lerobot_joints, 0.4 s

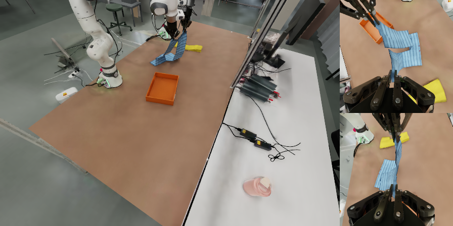R joints 18 -7 25 -123 25 126 -56, 356 -80 317, -5 35 -93, 100 -3 -6, 12. L joints -23 -11 -22 -129 -17 131 82, 372 115 312, 5 -29 -96, -89 42 -18, 12. Camera 873 -1142 877, -24 53 -81, 88 48 5
{"right_j1.pos": 18.4, "right_j2.pos": -7.1, "right_j3.pos": 25.5, "right_j4.pos": -123.1, "right_j5.pos": 25.1, "right_j6.pos": 126.1, "right_j7.pos": -55.7, "right_grip.pos": 13, "left_j1.pos": -23.2, "left_j2.pos": -11.2, "left_j3.pos": -21.9, "left_j4.pos": -129.3, "left_j5.pos": -16.6, "left_j6.pos": 131.2, "left_j7.pos": 82.4, "left_grip.pos": 13}

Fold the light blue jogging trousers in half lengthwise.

{"right_j1.pos": 15.4, "right_j2.pos": -5.9, "right_j3.pos": 25.4, "right_j4.pos": -105.9, "right_j5.pos": 10.2, "right_j6.pos": 119.1, "right_j7.pos": -49.4, "right_grip.pos": 0, "left_j1.pos": -17.9, "left_j2.pos": -14.0, "left_j3.pos": -21.3, "left_j4.pos": -116.0, "left_j5.pos": -6.5, "left_j6.pos": 123.0, "left_j7.pos": 70.4, "left_grip.pos": 0}
